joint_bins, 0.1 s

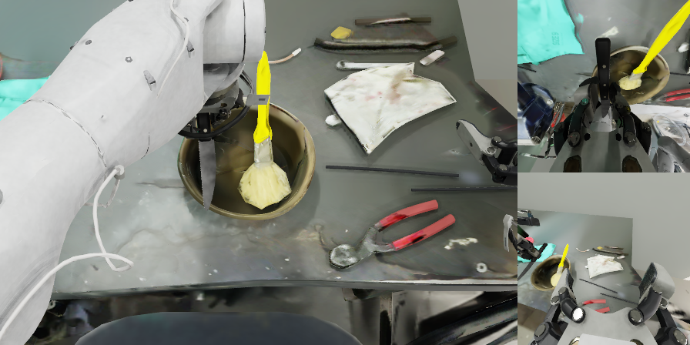R joints -81 -43 121 -130 -27 1 63, 459 -352 259, 94 24 -25, 25 -97 1, 120. L joints 137 104 -123 -52 -84 37 -63, 509 -12 127, 9 1 -100, 7 -100 -1, 16. Camera 147 -7 875, 36 -9 -93, -4 -100 8

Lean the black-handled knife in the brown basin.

128 128 128 128 128 128 128 255 130 131 129 134 129 128 124 0
